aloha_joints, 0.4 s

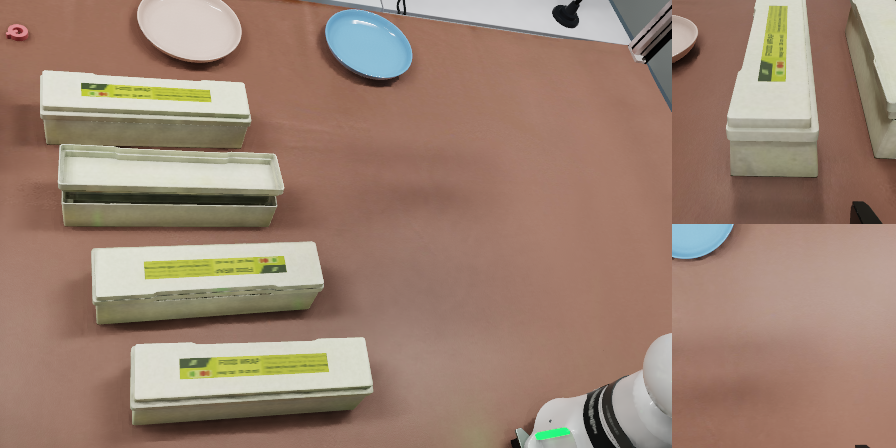R joints -5 2 3 -90 2 94 0, 577 -536 476, 3 1 -100, -3 -100 -1, 88. L joints 63 64 -64 -117 -6 143 104, 596 377 115, 5 -87 -50, -100 -6 0, 89. Camera -113 183 892, 48 -36 -80, -17 -93 32
[1.097, 1.110, -1.117, -2.041, -0.097, 2.491, 1.823, 1.00, -0.086, 0.032, 0.049, -1.572, 0.029, 1.640, -0.002, 0.99]

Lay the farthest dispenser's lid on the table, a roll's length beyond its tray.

[1.080, 1.115, -1.110, -2.036, -0.096, 2.502, 1.819, 1.00, -0.050, 0.002, 0.080, -1.687, 0.065, 1.757, -0.071, 0.81]
